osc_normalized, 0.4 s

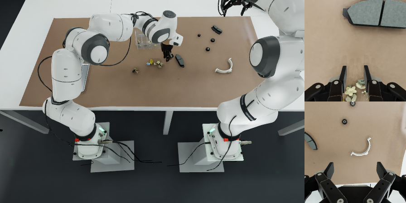R 520 -410 337, -6 -6 -100, -3 -100 6, 87. L 486 -71 32, -1 0 -100, -90 -43 1, 32. Camera -302 3 987, 43 2 -90, 1 -100 -2

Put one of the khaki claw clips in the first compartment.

[0.000, 0.000, 0.000, 0.000, 0.000, 0.000, -1.00, -0.083, 0.168, -0.020, 0.000, 0.000, 0.000, 0.27]
